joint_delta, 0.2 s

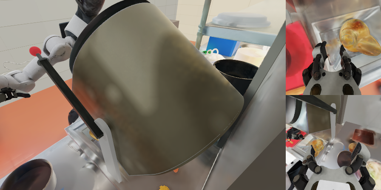R joints -102 -33 159 -90 14 -48 80, 353 -561 522, 85 44 -29, 46 -89 0, 121. L joints 73 -86 -43 -106 82 32 -63, 397 -45 192, 61 -29 -74, -30 -95 13, 40. Camera 919 -544 846, -52 60 -60, 76 65 0

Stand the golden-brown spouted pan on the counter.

L493458511579491501547499
